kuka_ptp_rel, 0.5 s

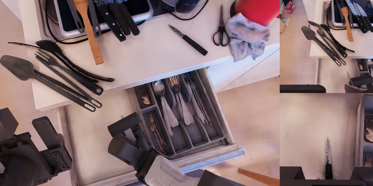R joints 43 130 58 14 17 26, 315 55 52, 56 13 -82, 23 -97 0, 29. L joints 0 73 71 -42 -1 -1, 335 218 395, 71 3 -70, 4 -100 0, 74. Camera 287 39 792, 25 -6 -97, -25 -97 0

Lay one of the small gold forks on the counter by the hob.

R: PTP_REL {A1 -2.66, A2 -11.63, A3 -2.70, A4 -8.47, A5 -1.75, A6 -0.96}
R: GRIP(28.2)
